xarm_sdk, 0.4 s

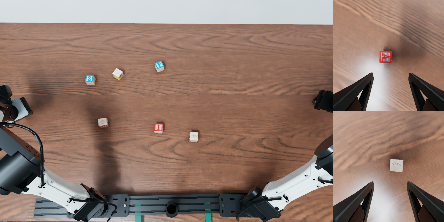R 354 -559 72, 38 -10 -92, -30 -95 -2, 64. L 321 559 73, 36 17 -92, 49 -87 3, 65. Camera 27 24 892, 34 0 -94, 0 -100 0
right.set_servo_cartesian([354.1, -558.9, 71.6, -178.6, -23.4, -18.3])
right.set_gripper_position(597)
left.set_servo_cartesian([321.3, 559.4, 73.3, 178.3, -23.6, 29.8])
left.set_gripper_position(605)

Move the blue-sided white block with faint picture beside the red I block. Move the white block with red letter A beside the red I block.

right.set_servo_cartesian([360.7, -575.2, 75.6, -179.3, -24.0, -19.7])
left.set_servo_cartesian([324.8, 573.2, 74.4, 179.4, -23.6, 29.8])
left.set_gripper_position(601)
